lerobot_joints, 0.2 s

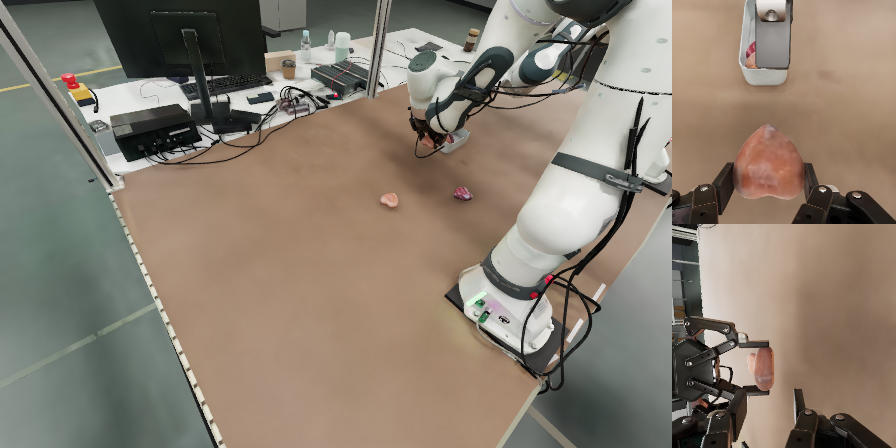R joints 2 61 59 -101 2 177 23, 462 145 155, -2 82 -57, 1 -57 -82, 44. L joints -2 12 -23 -136 -54 150 112, 465 235 112, 0 -53 -85, -100 -3 1, 59. Camera -2 1097 673, 48 -46 -75, -63 -78 8
{"right_j1.pos": 2.4, "right_j2.pos": 60.8, "right_j3.pos": 58.6, "right_j4.pos": -101.2, "right_j5.pos": 1.9, "right_j6.pos": 176.8, "right_j7.pos": 22.8, "right_grip.pos": 50, "left_j1.pos": -2.4, "left_j2.pos": 12.3, "left_j3.pos": -23.4, "left_j4.pos": -135.9, "left_j5.pos": -54.2, "left_j6.pos": 150.5, "left_j7.pos": 111.7, "left_grip.pos": 68}

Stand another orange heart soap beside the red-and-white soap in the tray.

{"right_j1.pos": 2.5, "right_j2.pos": 61.8, "right_j3.pos": 58.8, "right_j4.pos": -100.9, "right_j5.pos": 1.8, "right_j6.pos": 177.3, "right_j7.pos": 22.3, "right_grip.pos": 50, "left_j1.pos": -3.0, "left_j2.pos": 12.5, "left_j3.pos": -24.1, "left_j4.pos": -135.7, "left_j5.pos": -55.2, "left_j6.pos": 151.4, "left_j7.pos": 111.7, "left_grip.pos": 22}
